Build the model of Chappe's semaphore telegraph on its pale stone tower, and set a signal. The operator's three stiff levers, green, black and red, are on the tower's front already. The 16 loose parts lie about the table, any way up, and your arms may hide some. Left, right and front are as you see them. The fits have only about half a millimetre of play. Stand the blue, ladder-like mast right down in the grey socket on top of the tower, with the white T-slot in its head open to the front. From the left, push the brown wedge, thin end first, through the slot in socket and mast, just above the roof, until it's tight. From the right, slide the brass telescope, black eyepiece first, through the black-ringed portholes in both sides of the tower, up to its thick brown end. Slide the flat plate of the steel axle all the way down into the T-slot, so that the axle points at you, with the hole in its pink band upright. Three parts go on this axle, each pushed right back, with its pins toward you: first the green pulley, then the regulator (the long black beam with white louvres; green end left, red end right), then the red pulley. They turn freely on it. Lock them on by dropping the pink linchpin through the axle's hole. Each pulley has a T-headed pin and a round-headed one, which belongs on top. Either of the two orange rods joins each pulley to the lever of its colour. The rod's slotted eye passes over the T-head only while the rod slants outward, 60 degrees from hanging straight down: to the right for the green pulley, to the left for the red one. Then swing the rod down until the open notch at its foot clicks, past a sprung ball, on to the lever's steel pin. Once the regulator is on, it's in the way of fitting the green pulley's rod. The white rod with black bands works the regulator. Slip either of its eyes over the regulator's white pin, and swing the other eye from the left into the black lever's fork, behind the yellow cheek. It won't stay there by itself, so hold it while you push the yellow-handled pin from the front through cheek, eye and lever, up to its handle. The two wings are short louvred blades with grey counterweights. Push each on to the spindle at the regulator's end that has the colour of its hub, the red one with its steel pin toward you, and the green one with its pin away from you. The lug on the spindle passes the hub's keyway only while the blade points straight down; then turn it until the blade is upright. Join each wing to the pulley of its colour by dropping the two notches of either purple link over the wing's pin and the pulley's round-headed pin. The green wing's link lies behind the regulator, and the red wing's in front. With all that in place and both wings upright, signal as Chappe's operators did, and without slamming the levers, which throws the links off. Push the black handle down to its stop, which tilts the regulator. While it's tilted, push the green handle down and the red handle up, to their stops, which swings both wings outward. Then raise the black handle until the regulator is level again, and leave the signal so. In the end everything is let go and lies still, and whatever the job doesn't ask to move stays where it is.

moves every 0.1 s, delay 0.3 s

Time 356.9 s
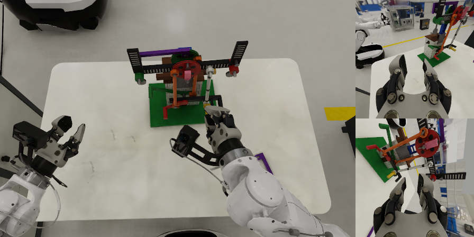C567 R523656317472537589531416545027e593679233 L432660314547503588588497453040e382614197

R522516489491506507500
R523517490492506506500e492507473
R526520488490507507500e490507468
R522518489491507507500
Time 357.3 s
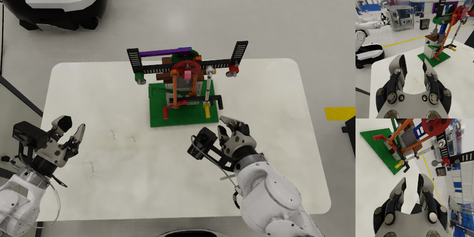C567 R532663313475547585543427553027e592683222 L432660314547503588588497453040e382614197

R523518490492507507500
R525521488490508508500
R523518490491507506500e491502479
R523518491492507506500e488502479
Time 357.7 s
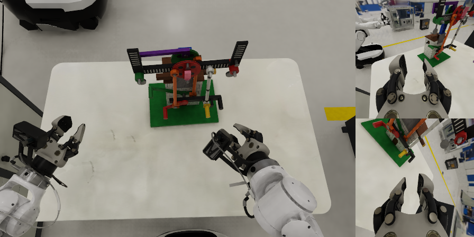C567 R541670308478555581554438557027e590685212 L432660314547503588588497453040e382614197

R526522489490509507500
R522518490491507506500
R521518491492507506500
R525522490490509507500
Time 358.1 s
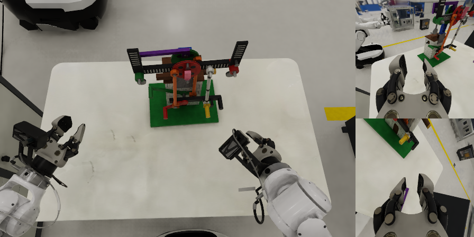C567 R550677304480563575565451558027e588686204 L432660314547503588588497453040e382614197

R520519491492508505500
R520520492491509506500
R523524490489510508500
R518518493492507505500
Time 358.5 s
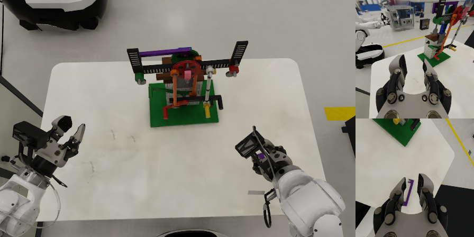C567 R558685301481570569575465556027e586686199 L432660314547503588588497453040e382614197

R517519493492508505500e506499497
R520524491489511508500e523496498
R525529491487512508500
R523528492487512507500
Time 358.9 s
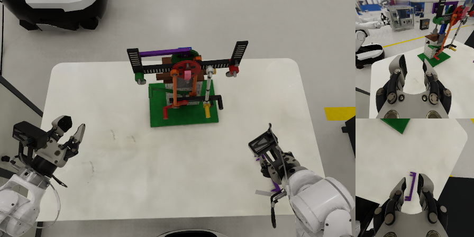C567 R565691298482577562583478551027e586685196 L432660314547503588588497453040e382614197

R514518495492507503500e541488503
R511516497496503500500e528490498
R508518497497502501500
R509520496496502501500
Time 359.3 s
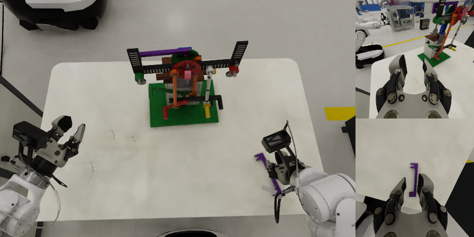C567 R572700295482584552592496538027e597683197 L432660314547503588588497453040e382614197

R508516497497502501500e516492496
R506513498498502501500e521490497
R505509497
R502508498
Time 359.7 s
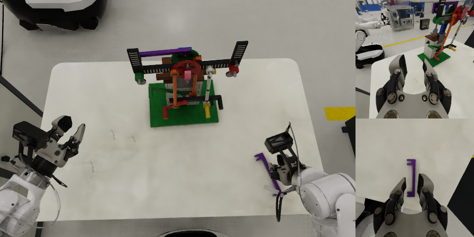C567 R575706294482585549593499536027e604680196 L432660314547503588588497453040e382614197

R502508499e513493499
R502509499e517491500
R502510499
R501510499
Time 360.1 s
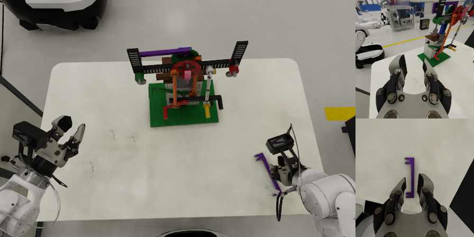C567 R576709294482586548594500534027e609678195 L432660314547503588588497453040e382614197

R502508499
R502505499e510494501
R501503499e510494501
R501502499
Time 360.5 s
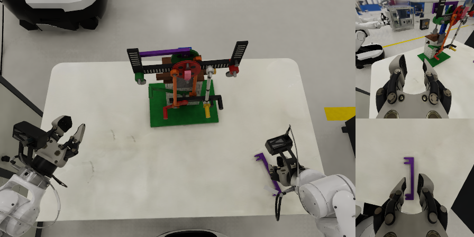C567 R576712294482586548594500535027e613676195 L432660314547503588588497453040e382614197

hold
hold
hold
hold
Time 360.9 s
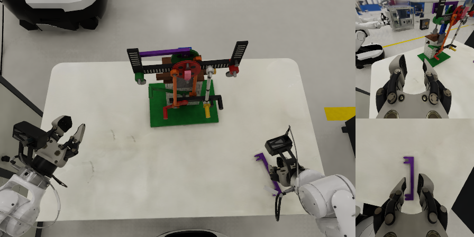C567 R577713294483586548594500535027e615674195 L432660314547503588588497453040e382614197

hold
R500509501
R500518502
R499523501
R498524502e503498500
R498519502e504498502
R499513501
R499505501500500500473
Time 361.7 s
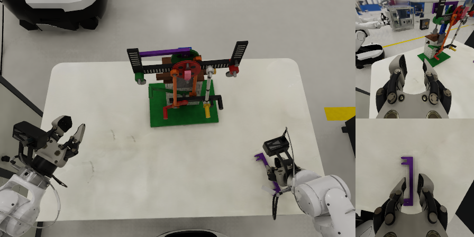C567 R577720295483586548594500534027e614675195 L432660314547503588588497453040e382614197

R499502501500500500473
R499500501501500500484
R499500501501500501491
R499500500500500501491
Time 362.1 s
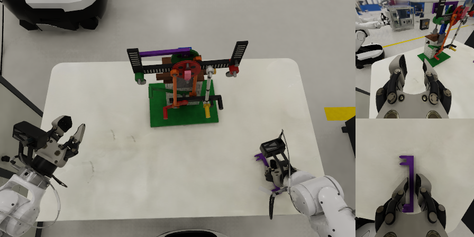C567 R576724295483586547594500535013e615674196 L432660314547503588588497453040e382614197

R499500499500500500491
R500494499
R500487499
R500478501
